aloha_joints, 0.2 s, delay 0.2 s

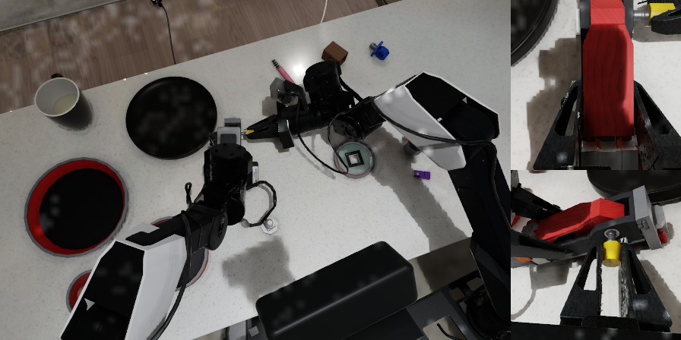R joints 15 131 -77 -34 54 -10, 473 -72 38, 25 92 -31, 84 -36 -40, 14. L joints -43 129 -81 -18 24 -3, 441 -10 25, 66 -28 -70, -40 -92 -1, 34. Camera 186 51 718, 29 -13 -95, -41 -91 0
[-0.753, 2.244, -1.414, -0.311, 0.415, -0.044, 0.34, 0.255, 2.282, -1.345, -0.591, 0.943, -0.173, 0.14]

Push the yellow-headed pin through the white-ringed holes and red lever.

[-0.754, 2.244, -1.414, -0.311, 0.416, -0.045, 0.00, 0.279, 2.301, -1.393, -0.579, 0.923, -0.157, 0.00]
